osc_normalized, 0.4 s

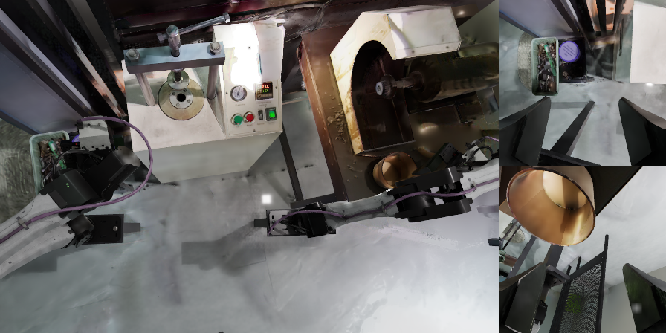R 100 -657 112, 11 13 -98, -71 -68 -18, 87. L 186 243 127, 72 23 -65, 16 -97 -17, 78. Camera 1 -7 1027, 16 -14 -98, -4 -99 14

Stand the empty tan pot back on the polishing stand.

[0.000, 0.000, 0.003, 0.000, 0.000, 0.000, -1.00, 0.000, 0.000, 0.000, 0.000, 0.000, 0.000, -0.80]
